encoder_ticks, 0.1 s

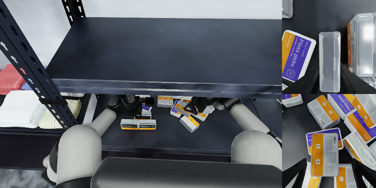R joints -7 52 -14 -124 14 52 -42, 473 -173 89, 35 47 -81, 80 -59 0, 75. L joints -4 35 -25 -124 -41 36 -83, 430 78 47, 5 -38 -92, -100 -1 -5, 29. Camera -33 41 783, 63 4 -78, 5 -100 -1
1971,2638,1888,634,2206,2642,1566,75,2004,2445,1761,642,1579,2459,1102,29

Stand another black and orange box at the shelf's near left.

1971,2638,1888,634,2206,2642,1566,76,2002,2448,1759,645,1576,2463,1102,0
